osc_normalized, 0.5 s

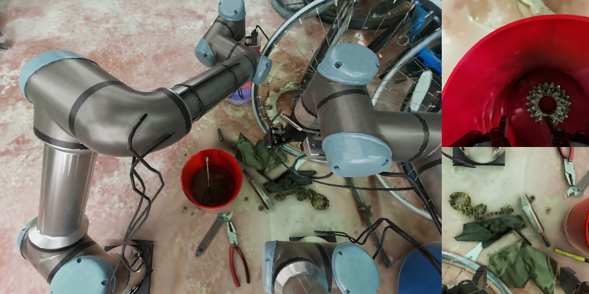R 310 -199 236, -1 0 -100, 0 100 0, 87. L 738 -104 119, 23 -16 -96, -97 8 -24, 47. Camera 81 9 766, 41 -4 -91, -4 -100 2

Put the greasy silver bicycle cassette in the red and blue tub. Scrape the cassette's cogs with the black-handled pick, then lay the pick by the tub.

[0.000, 0.000, 0.000, 0.000, 0.000, 0.000, -1.00, 0.007, 0.027, 0.181, 0.000, 0.000, 0.000, -0.08]
